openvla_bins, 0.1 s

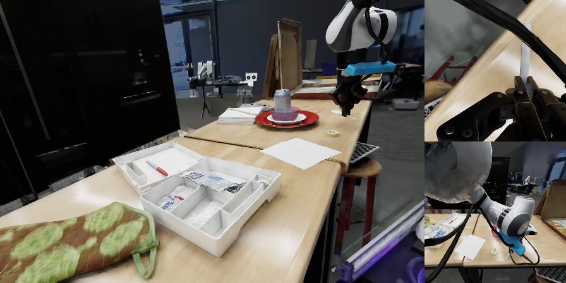R 490 -105 814, 10 94 33, -99 12 -4, 8. Camera 286, -10 -93 -35

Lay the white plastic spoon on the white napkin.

120 131 122 128 128 128 0
